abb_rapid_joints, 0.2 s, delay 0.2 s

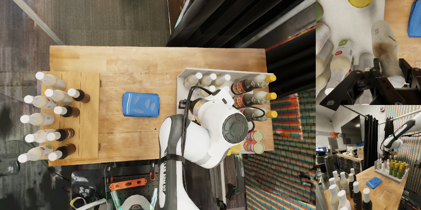R joints 2 -5 -27 -131 6 141 -26, 522 -224 215, 26 -2 -96, 6 100 0, 31. Camera 452 7 912, 8 -14 -99, -2 -99 14
MoveAbsJ [2.5,-5.3,-27.0,-131.1,6.4,141.4,-26.1], vmax, fine, tool0;
g_MoveTo 30.7;

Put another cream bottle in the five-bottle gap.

MoveAbsJ [-0.7,2.8,-31.3,-121.7,15.3,136.5,-38.9], vmax, fine, tool0;
g_MoveTo 0.1;
